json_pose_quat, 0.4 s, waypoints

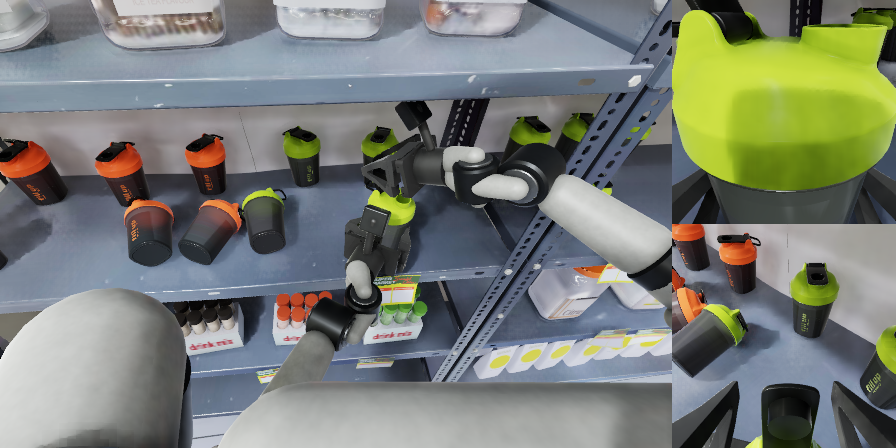R 548 -16 186, 59 71 -38, 77 -64 0, 58. L 518 -47 59, 89 -46 -4, -46 -89 0, 75. Base. Camera 63 62 532, 70 -1 -72, 0 -100 1
{"right": {"position": [0.548, -0.016, 0.186], "rotation": [0.235, -0.753, -0.353, -0.503], "gripper": 0.058}, "left": {"position": [0.518, -0.047, 0.059], "rotation": [0.167, 0.701, -0.171, 0.672], "gripper": 0.075}, "base": [0.000, 0.000, 0.000]}

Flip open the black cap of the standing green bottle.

{"right": {"position": [0.545, -0.016, 0.191], "gripper": 0.062}, "left": {"position": [0.519, -0.045, 0.060], "rotation": [0.163, 0.703, -0.169, 0.672], "gripper": 0.063}, "base": [0.000, 0.000, 0.001]}
